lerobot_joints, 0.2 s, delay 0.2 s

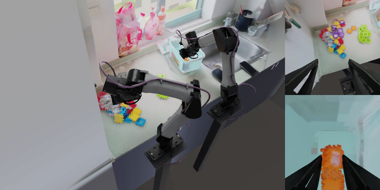R joints -12 118 69 -7 0 0, 479 -328 46, 56 -11 -82, -20 -98 0, 47. L joints 47 68 79 -82 33 59, 219 328 297, 58 -18 -79, -30 -95 0, 72. Camera -376 655 1093, 52 -38 -76, -58 -81 1
{"right_j1.pos": -11.8, "right_j2.pos": 117.7, "right_j3.pos": 69.5, "right_j4.pos": -7.0, "right_j5.pos": -0.1, "right_j6.pos": 0.1, "right_grip.pos": 53, "left_j1.pos": 46.8, "left_j2.pos": 68.4, "left_j3.pos": 78.6, "left_j4.pos": -81.8, "left_j5.pos": 33.4, "left_j6.pos": 59.0, "left_grip.pos": 80}

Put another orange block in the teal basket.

{"right_j1.pos": -12.0, "right_j2.pos": 117.9, "right_j3.pos": 69.6, "right_j4.pos": -6.7, "right_j5.pos": 0.0, "right_j6.pos": 0.2, "right_grip.pos": 3, "left_j1.pos": 46.8, "left_j2.pos": 68.4, "left_j3.pos": 78.6, "left_j4.pos": -81.8, "left_j5.pos": 33.4, "left_j6.pos": 59.0, "left_grip.pos": 80}
